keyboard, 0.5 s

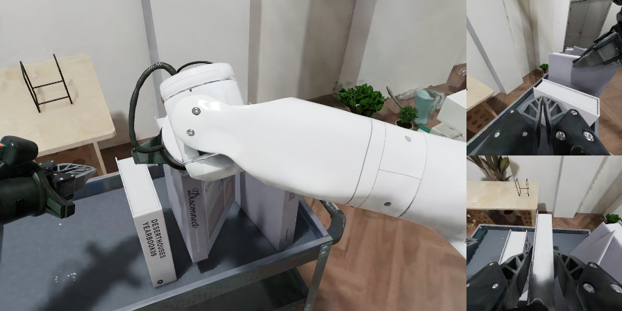R -95 403 461, -28 71 64, 91 -1 41, 29. L -233 424 421, 54 41 74, 81 0 -59, 0. Camera 676, 0 67 74, 100 0 0

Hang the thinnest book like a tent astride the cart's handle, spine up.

R> a1 r105 s9 i7 j3 x29
